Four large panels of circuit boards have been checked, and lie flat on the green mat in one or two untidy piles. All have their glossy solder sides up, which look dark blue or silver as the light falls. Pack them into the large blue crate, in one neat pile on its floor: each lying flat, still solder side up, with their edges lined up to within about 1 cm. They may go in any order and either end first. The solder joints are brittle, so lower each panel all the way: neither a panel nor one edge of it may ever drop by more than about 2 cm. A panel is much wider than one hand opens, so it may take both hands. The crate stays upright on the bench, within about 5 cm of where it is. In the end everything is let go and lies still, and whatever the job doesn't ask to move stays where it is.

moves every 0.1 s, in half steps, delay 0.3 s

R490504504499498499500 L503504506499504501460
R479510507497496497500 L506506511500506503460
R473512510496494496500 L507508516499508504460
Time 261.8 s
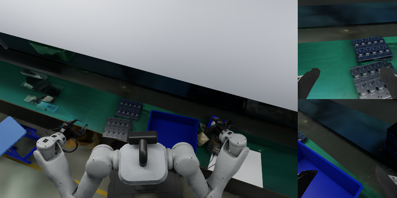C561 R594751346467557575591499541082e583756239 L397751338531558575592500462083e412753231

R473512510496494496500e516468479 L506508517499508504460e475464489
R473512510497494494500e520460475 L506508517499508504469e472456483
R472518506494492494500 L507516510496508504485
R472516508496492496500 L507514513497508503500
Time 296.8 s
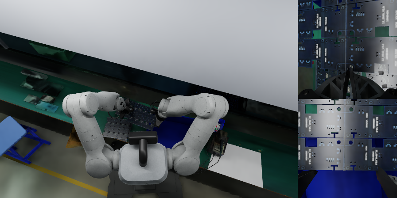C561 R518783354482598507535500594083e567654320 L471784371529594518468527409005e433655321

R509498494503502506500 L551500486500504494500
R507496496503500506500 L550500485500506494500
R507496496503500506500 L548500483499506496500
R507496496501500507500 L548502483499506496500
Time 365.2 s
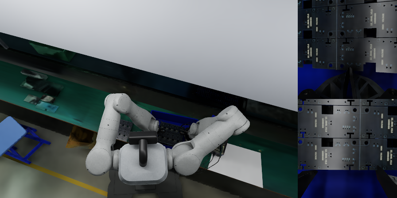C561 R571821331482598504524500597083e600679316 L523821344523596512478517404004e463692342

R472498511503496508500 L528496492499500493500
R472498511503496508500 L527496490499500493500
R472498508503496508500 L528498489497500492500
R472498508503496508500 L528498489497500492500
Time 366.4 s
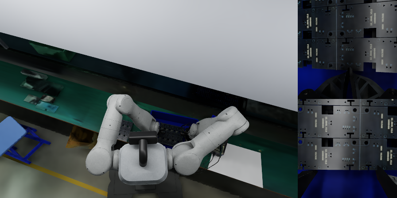C561 R572824331481598504521500598083e601682316 L523824342523597512480517403004e465694342

R470492507503498508500 L528492492497502492500
R472492508503498508500 L528490492499502493500
R470492510503498508500 L528490492499502493500
R470492507503498508500 L528492492499502493500
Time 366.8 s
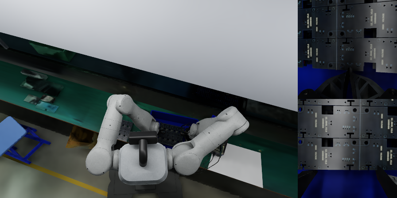C561 R572824331481598504522500598083e601683316 L523825342523597513480517403004e465695342

R470496510503496508500 L530494490499500493500
R472500511503494508500 L530498490499498493500
R479500510503496506500 L521500493500500494500
R486498506501498504500 L513502496499500496500
R492498503500500503500 L507502499499500499500
R496500501 L501504501
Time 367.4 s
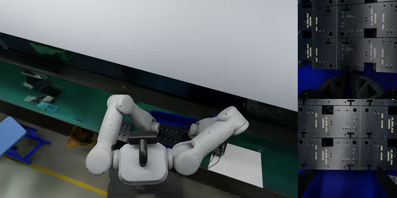C561 R572825332481598504520500598083e601683317 L523825342523597513482517403004e465695342

R503500500500500497500 L496502501501502504500
R511500500499500490500 L490500501503502508500
R508490500500500492500 L494490500501502507500
R500480503 L500478500
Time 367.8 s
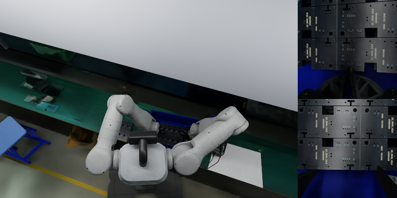C561 R572825332481598504521500598083e601683317 L523826343522597513481517403004e466695342

R497460497501506499500 L500458508500506500500
R494444491500512500500 L497442517500512500500
R479424498500518500500e493436450 L486422537501518499500
R465412507501520499500e489430441 L476408547501520499500
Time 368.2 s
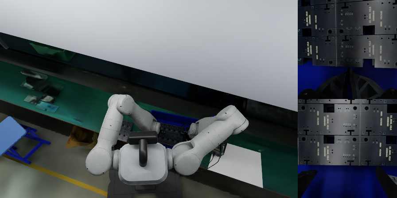C561 R573822331485599504522500598083e600679316 L522823342519597513479517404004e466692341

R453408518503516500500 L464402558503516500500e432424480
R452408520503512500500 L460402556504512499500e428432476
R448412529503508500500 L453408552503506497500
R442416535 L447412549501504499500
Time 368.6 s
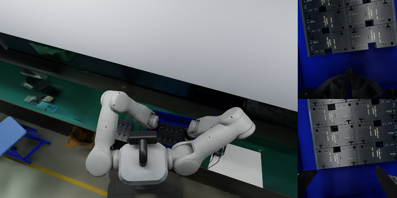C561 R566804331485599505536501593083e596666306 L517806349520598509464516408004e458677337

R436424541503500500500 L435420551
R431428544e493486482 L428424549
R423434542e497496494 L421430548
R416438543503500500500 L418436545501500501500e422476464
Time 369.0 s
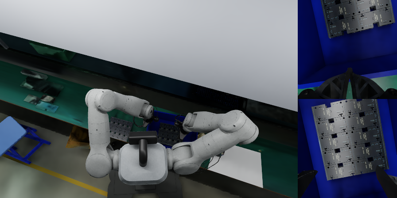C561 R556789336485599506541501591083e591657299 L508791357522597507461516409004e446666332

R440466531 L439464532e439494479
R465490521 L463486522
R476502513 L472500511
R474502514 L472500511
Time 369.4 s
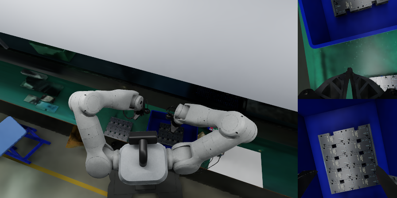C561 R541777343485599506541501591083e589654299 L493778365520598508460516410004e434659325

R474502514501498499500 L472500511
R474502514e494508525 L470500513
R476502513e494510525 L470500513
R474502511 L473500513
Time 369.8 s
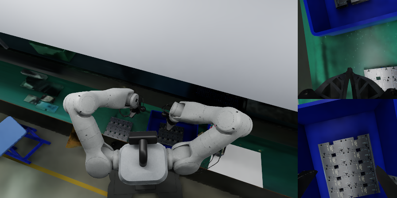C561 R535777345485599506541500591083e586654304 L487778367521598508460516410004e429659324

R476504513 L473504510500496500500
R476508513501496499500 L472506508
R476508513 L472508508
R474508514 L472508508e475512500
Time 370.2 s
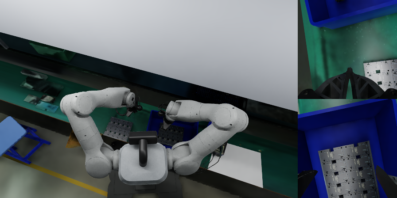C561 R530777347486599506541500591083e584655309 L481778369521598508460516410004e426660323

R474508514 L470508510e473514498
R473510513 L472510508499496499500
R473508513500496500500 L472510508
R473508513 L472510506
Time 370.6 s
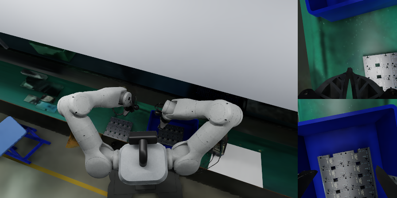C561 R525779349486599506539500592083e580656314 L476779371520598508461516409004e423661322

R482506510 L480506503
R482506510e494512517 L480508503499496499500
R476508510e490512521 L476508504
R473508510500498500500 L470510504
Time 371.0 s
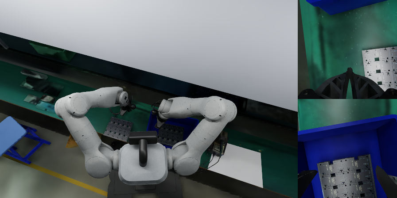C561 R521781351486599506538500593083e576657319 L471781372521597508462516409004e420662322

R475508508 L470510504499498501500
R473508510500496500500 L470512504
R473510510 L470512504500496500500
R472510511 L470510504
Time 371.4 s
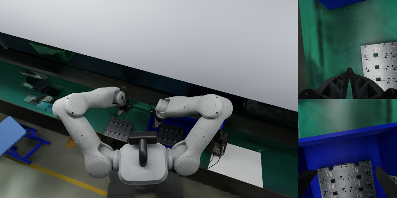C561 R516782353486599505537500593083e573659323 L465782373521597508464515408004e417663321

R472508511503498500500 L472510503
R480506508 L480508503e480512497
R482508504 L480510500500496500500e480514497
R477510506500498500500 L477510500
